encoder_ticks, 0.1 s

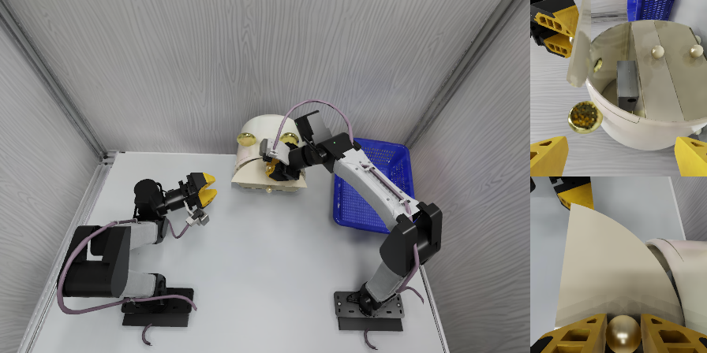R joints 31 101 93 -48 -33 -48, 331 -6 242, 12 71 -69, 99 -6 11, 21. L joints 0 84 19 59 64 96, 297 164 184, 45 -89 -5, -1 5 -100, 70. Camera -103 18 930, 51 -1 -86, 2 -100 3
2395,3194,3102,1502,1668,1504,21,2050,3004,2261,2723,2775,3136,70

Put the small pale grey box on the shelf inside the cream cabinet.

2433,3100,2923,1696,1787,1463,15,2050,3004,2261,2723,2775,3136,70
